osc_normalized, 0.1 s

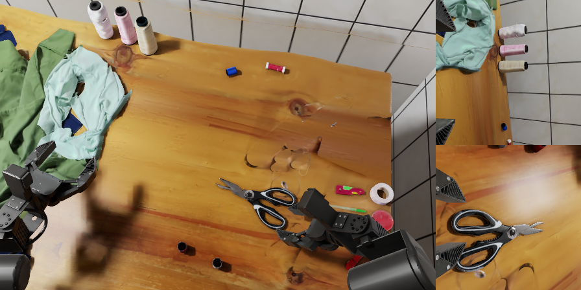R 379 -193 52, 24 52 -82, 91 -42 0, 59. L 480 337 125, 94 -24 -26, -25 -97 -3, 108. Camera 150 -49 949, 41 5 -91, 12 -99 0

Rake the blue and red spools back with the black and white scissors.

[0.008, 0.025, -0.037, 0.000, 0.000, 0.000, -0.11, 0.000, 0.000, 0.000, 0.000, 0.000, 0.000, -1.00]
